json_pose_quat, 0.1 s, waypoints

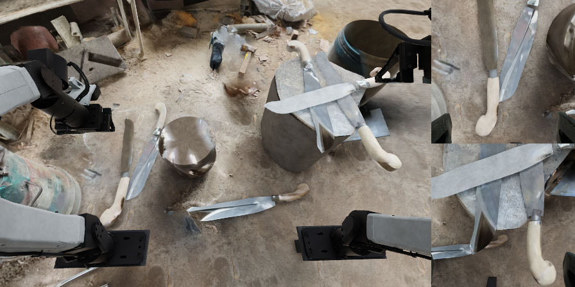R 274 -347 554, 45 1 -89, 0 -100 -1, 98. L 306 362 326, 24 0 -97, 5 -100 1, 82. Camera -23 45 820, 49 -4 -87, -3 -100 3
{"right": {"position": [0.274, -0.347, 0.554], "rotation": [0.006, -0.972, 0.003, -0.233], "gripper": 0.098}, "left": {"position": [0.306, 0.362, 0.326], "rotation": [0.004, 0.992, 0.023, 0.121], "gripper": 0.082}}

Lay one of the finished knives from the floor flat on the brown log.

{"left": {"position": [0.319, 0.372, 0.282], "rotation": [-0.003, 0.990, 0.032, 0.136]}}
